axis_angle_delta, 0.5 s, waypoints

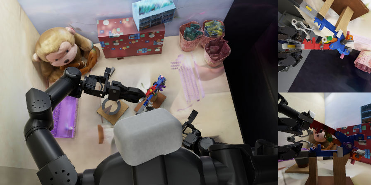R 328 -43 170, 68 73 -2, -4 0 -100, 23. L 370 -24 233, -25 -94 -24, 35 -32 88, 17. Camera 6 15 1266, 35 -2 -93, -10 -99 -2

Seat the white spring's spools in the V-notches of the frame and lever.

right position: 0.6 0.3 0.0; rotation: 0.32 0.01 0.95 1.8; gripper: 1.7
left position: 0.0 0.0 0.0; rotation: -0.99 0.03 0.15 0.1; gripper: 0.0
